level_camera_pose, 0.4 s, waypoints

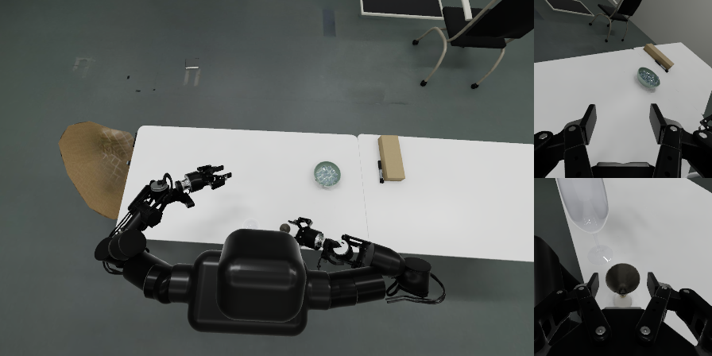R 103 1094 165, -72 59 36, 45 0 89, 69. L -152 965 382, 81 36 46, 59 -45 -67, 63. Camera 1212, 2 94 34, 100 -2 0
R526774291428559536545500589069 L462741346581536546559455433063

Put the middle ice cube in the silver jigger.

R541767297429559538548500588070 L462741346581537546559455433065
